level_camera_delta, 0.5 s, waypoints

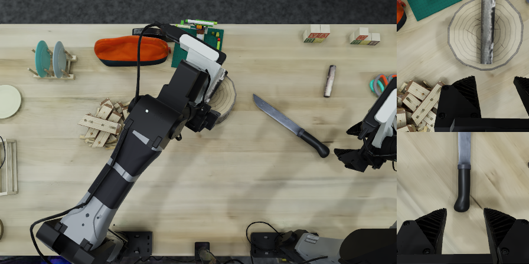R 387 726 115, -38 88 28, 61 1 79, 55. L -8 675 199, 23 90 36, 84 0 -54, 60. Camera 870, 0 98 19, 100 0 0

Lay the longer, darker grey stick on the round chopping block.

R500500500500500500501 L450471424501500499506
